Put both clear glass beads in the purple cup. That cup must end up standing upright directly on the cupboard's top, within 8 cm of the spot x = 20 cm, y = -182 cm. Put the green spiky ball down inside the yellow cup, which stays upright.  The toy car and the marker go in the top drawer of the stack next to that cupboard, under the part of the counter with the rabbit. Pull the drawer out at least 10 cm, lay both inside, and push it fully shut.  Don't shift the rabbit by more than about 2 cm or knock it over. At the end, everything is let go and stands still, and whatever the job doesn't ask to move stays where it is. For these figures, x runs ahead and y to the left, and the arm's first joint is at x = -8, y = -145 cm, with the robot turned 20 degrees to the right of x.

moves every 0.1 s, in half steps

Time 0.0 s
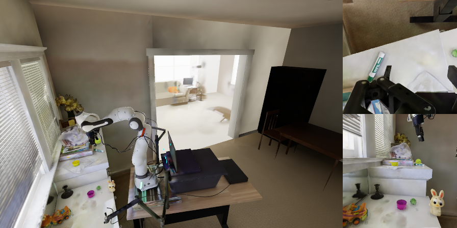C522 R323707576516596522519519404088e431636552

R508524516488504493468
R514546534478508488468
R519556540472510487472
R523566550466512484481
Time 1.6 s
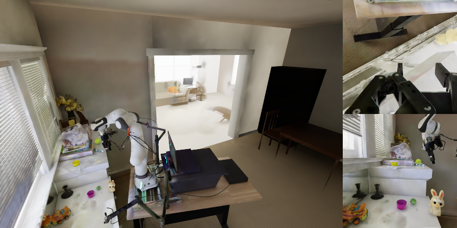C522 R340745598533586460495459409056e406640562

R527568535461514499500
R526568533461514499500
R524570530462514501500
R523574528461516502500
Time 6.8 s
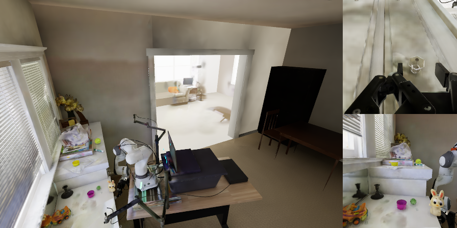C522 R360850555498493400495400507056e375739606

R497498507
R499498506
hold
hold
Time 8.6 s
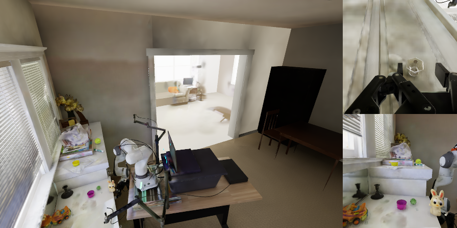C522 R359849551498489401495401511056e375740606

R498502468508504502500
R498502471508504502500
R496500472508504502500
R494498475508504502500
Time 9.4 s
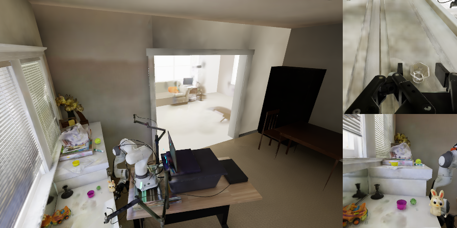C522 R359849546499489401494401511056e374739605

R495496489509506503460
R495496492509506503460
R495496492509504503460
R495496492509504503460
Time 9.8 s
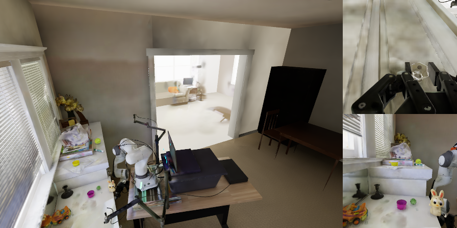C522 R359849546498489401495401511034e374739605

R496500491508504502467
R496500491506504501468
R496500491503504501468
R496500491503502501468
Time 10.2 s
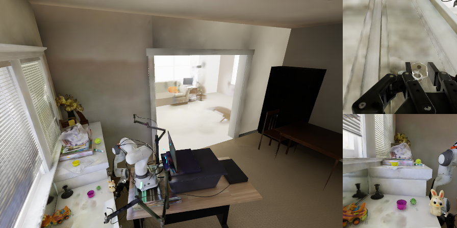C522 R359849546498492400495400509032e373736605

R496500491
R496500491
R496500491
R496500491
R496500491
R496500491
R496500491
R496500491
R496500491
R496500491
R496500491
R496500491
R523500502501498502490
R547500515501492502490
R572500527501488502490
R597500540501484502490
R618500550499478503490
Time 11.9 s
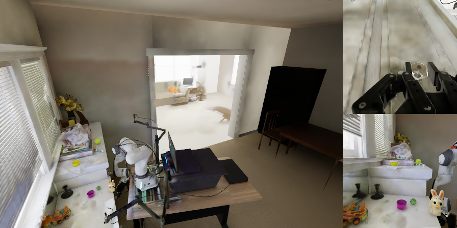C522 R363849548499492400495400508032e374736606

R631500556499474503490
R634500556499474503490
R631500556498474504490
R601500539497480502490e521508518
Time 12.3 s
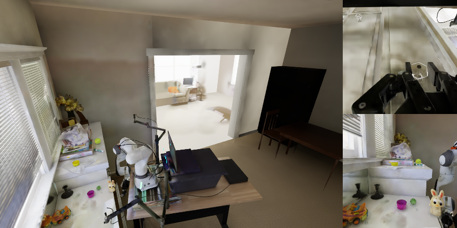C522 R377849555507493401495400506032e375736607

R594500535497482502490e524510518
R586500530495482503490
R583498530495484503490
R573498524495486503490
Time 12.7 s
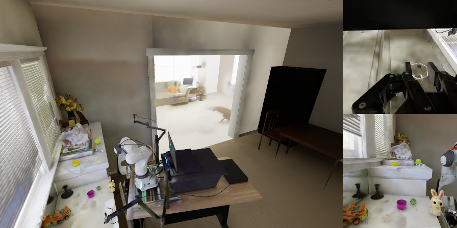C522 R384849558512494401495400506032e377736608

R569498522495486503490
R566498522495486503490
R563498521495486503490
R562498519494486502490e521512515
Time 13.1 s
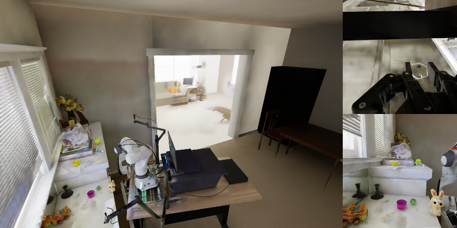C522 R388849560515494401495400505032e377736609

R561498518494488502490e524512515
R560498519494488502490
R557498515494490502490
R555498515492490503490
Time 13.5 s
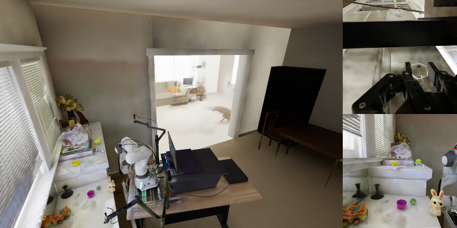C522 R391849562517494402495400505032e378736610

R547498510492490503490
R543498508494490502490
R540498507494492502490
R538498507494492502490
R538498507494492502490
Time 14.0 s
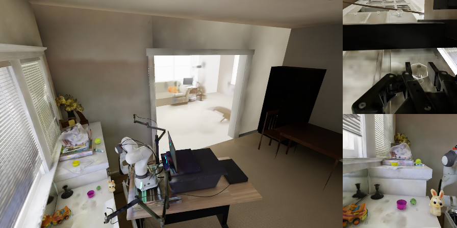C522 R392849562518494402495400505032e379736610

R538498507494492502490
R537498505494492502490
R534498504494494502490
R527498502494496502490
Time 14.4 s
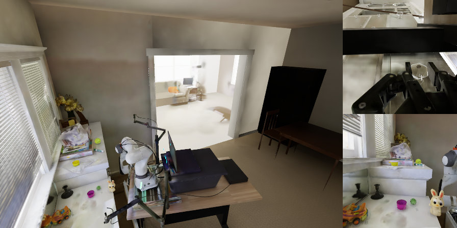C522 R394849564520494402495400505032e379736611

R522498498494496502490
R517498496494498502490
R513498494494498502490
R512498492494498502490
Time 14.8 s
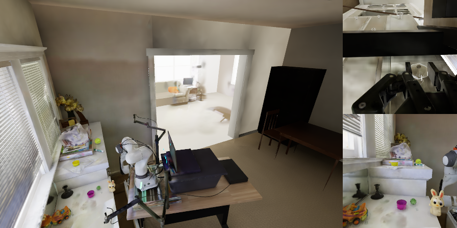C522 R396849564520494402496400505032e380736611

R510498493494498502490
R505498497493498500490
R501500502493498500490
R501500502493498500490
R500500500494498499521
R500500500496498500521
R500500500496498500521
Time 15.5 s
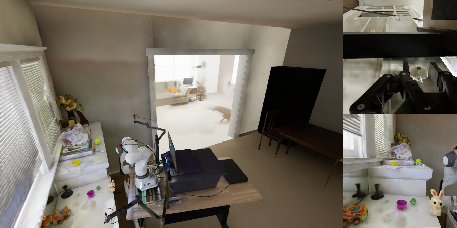C522 R397849564522493403497400506043e380736611

R494500499496500498514
R490500499498502497505
R488500500
R489500502
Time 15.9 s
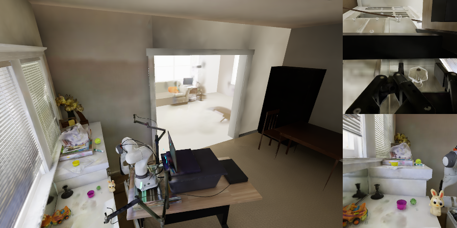C522 R397849564522492403497400508053e380737611

R489500502
R491502501
R492502498
R493502497
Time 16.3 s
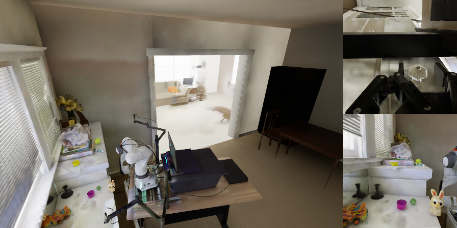C522 R396849565522492403496400508053e380738611

R495500496
R495500496
R496500498
hold
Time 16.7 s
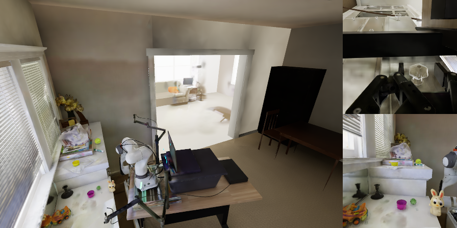C522 R396849564521492403496400508053e380738611

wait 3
R494500528
R487504558
R487504565
R484502582507498500500
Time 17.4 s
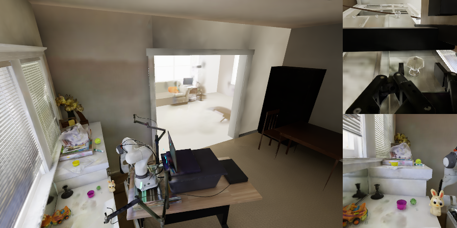C522 R393849570520492402496400507053e381738612

R485500588514496500500
R484494596520494501500e512468518
R488490577517494501500e511468517
R479476575520494501500
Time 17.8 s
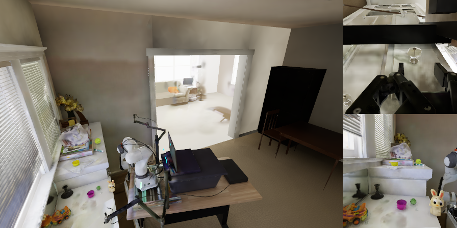C522 R389850580520499402497400500053e383737613

R472466575523494502500
R466460579528492503500
R476468563525492503500
R465450568531492504500
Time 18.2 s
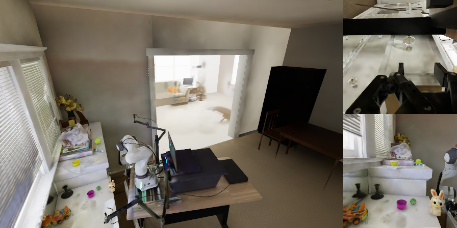C522 R382845591520510403498401490053e382728614

R456430569537494502500
R446402568543496503500
R437376565547498506500
R434356550548504507500
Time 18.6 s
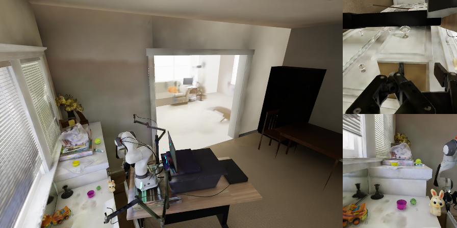C522 R372834603521527406500404473053e380712613

R437346536546508508500e504276443
R446342520544510510500e519276430
R453342512544512510500
R459342503545516511500
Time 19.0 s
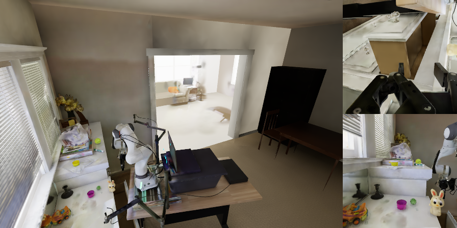C522 R360812609516545412502411455053e381686605

R460342497545516511500
R461340492546518513500
R460340490546518513500
R459340488547520515500
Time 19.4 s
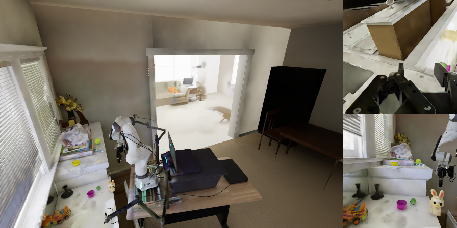C522 R352789612507562422502421438053e389662592

R458342487549520516500
R454346484550522518500
R451348484552522519500
R448356481554524517500
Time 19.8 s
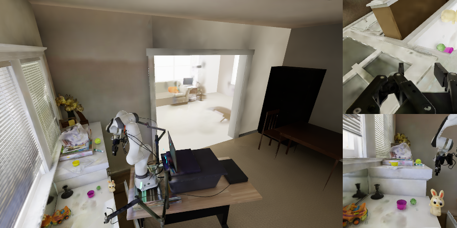C522 R343769612497576435499435424053e401647577

R445362481555524519500
R441380479556524516500
R435394477557524515500
R432414475559524514500
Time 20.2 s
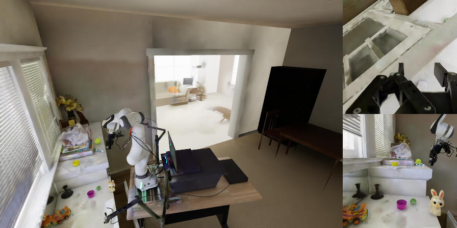C522 R329747610481590460491457410053e418638561

R430430476559524514500
R443452482551520512500
R461470487543516511500
R478482495534512509500
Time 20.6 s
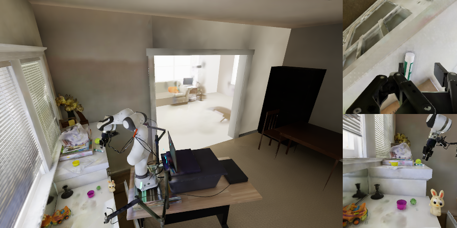C522 R318739607474595482482477404053e426636553

R488488503529508508500
R491490504523506506500
R493490504520504506500
R492490503526506507500
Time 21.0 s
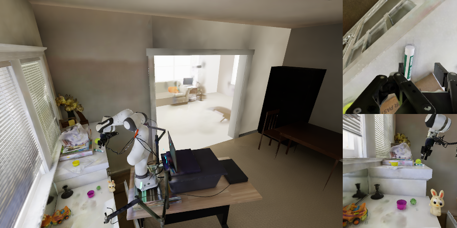C522 R316738607471595491478484404053e428636550

R492490503533510507500
R491490501537512509500
R499490498531508508500
R507490500523504506500
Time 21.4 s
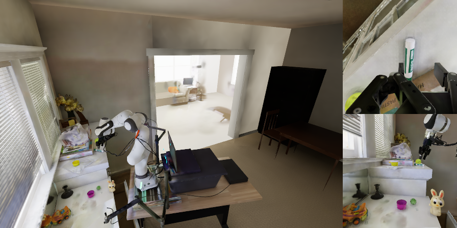C522 R313738606469595504472495404053e429636548

R512490504516500506500
R513490509512498504500
R511492510512498504500
R508492509511496502500
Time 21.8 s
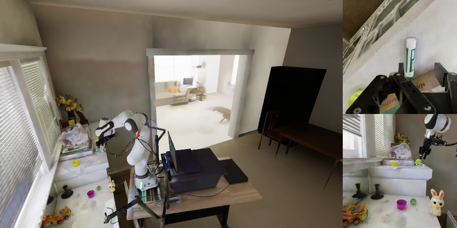C522 R313737606468595506471497404053e430636547

R508494505509496503500
R506496501506498501500
R504496500
hold
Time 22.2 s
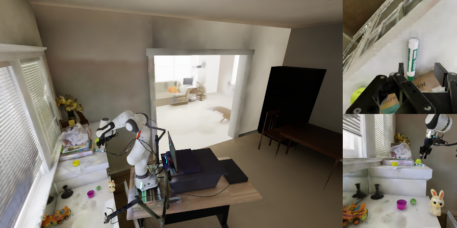C522 R314737607467594510472500404053e432636546

hold
hold
hold
R497502499
R497502499
R497502499
R497502499
R497502499
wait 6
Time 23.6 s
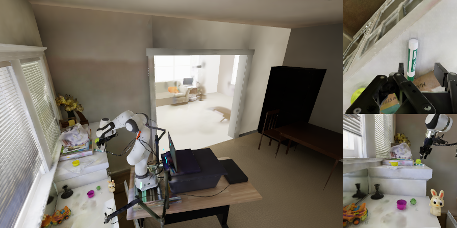C522 R314737607467594510472500404053e432636545

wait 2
R497498502
R493518504
R490538507
R490536507
R492544505
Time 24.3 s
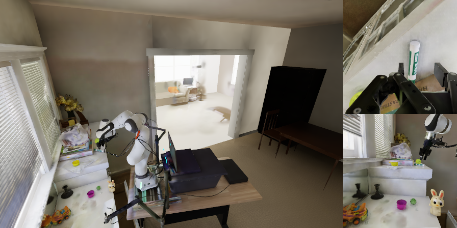C522 R314740607468594509472500404053e429636547

R495544503
R497542499
R501532497
R502530496
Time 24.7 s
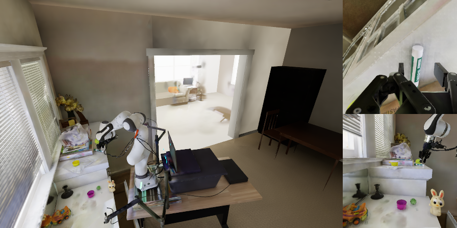C522 R313745608468594509471500404053e426636549

R504524495
R504524495
R504524495
R504522495
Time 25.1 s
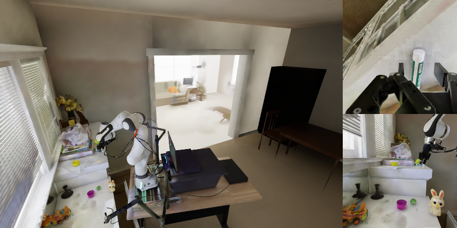C522 R313749608469594510471500404053e424636550

R504520495
R504520495
R504514495
R506510494
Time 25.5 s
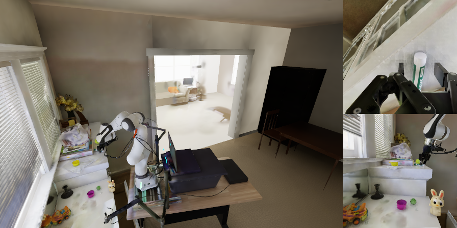C522 R313751608469594510471500404053e423636551

R505506492
R505504492
R505504492
R506504494
